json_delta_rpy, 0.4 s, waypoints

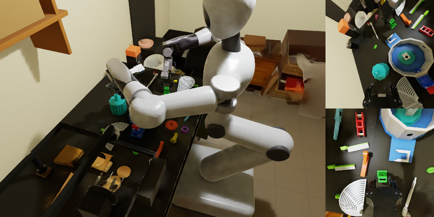R 359 -249 49, -4 26 -96, 99 11 -1, 45. L 557 54 196, 27 -41 -87, -76 46 -46, 57. Camera 44 879 976, 21 -69 -69, -96 -29 0

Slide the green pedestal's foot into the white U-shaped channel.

{"right": {"position": {"x": 0.2, "y": 4.4, "z": -18.0}, "rotation": {"roll": 0.0, "pitch": -0.1, "yaw": -0.2}, "grip": 0.63}, "left": {"position": {"x": -0.1, "y": -0.1, "z": 0.0}, "grip": 0.83}}
